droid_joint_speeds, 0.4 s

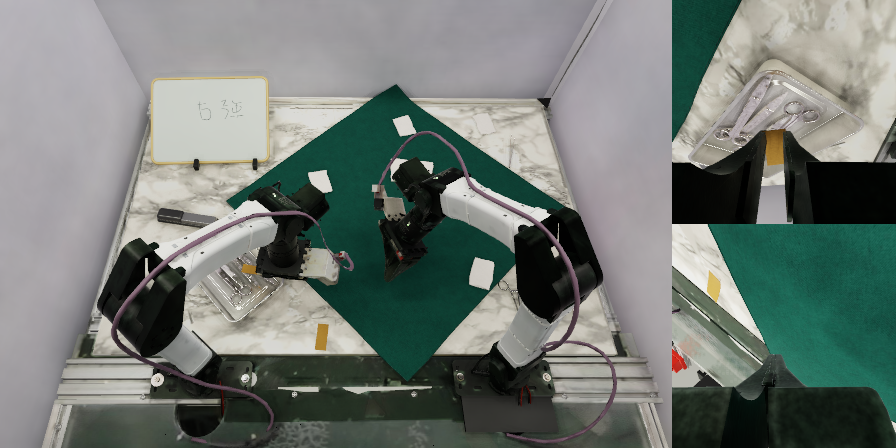R joints 30 100 68 -54 -34 8, 199 -76 84, -23 52 -82, 32 -76 -57, 0. L joints -42 88 65 -67 -1 59, 204 171 89, -1 2 -100, -98 17 1, 17. Camera -172 45 946, 49 -1 -87, -1 -100 1

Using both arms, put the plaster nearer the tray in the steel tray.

[0.00, 0.00, 0.00, 0.00, 0.00, 0.00, 1.00, 0.24, 0.00, -0.41, 0.40, 0.00, -0.23, 0.85]
